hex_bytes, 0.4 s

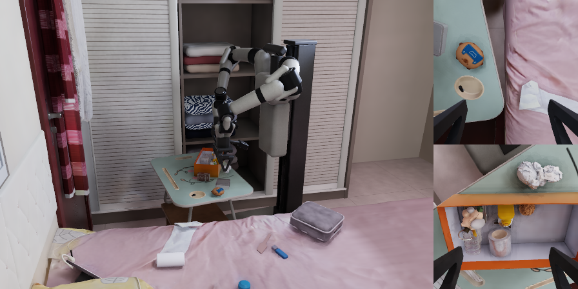R 10 698 1978, -1 100 -5, -15 -5 -99, 83. L 27 668 1565, -1 100 0, 21 0 -98, 79. Camera 851, 0 34 94, 100 0 0

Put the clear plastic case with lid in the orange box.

8118487D17DF8027E30B88008008008008008001CC
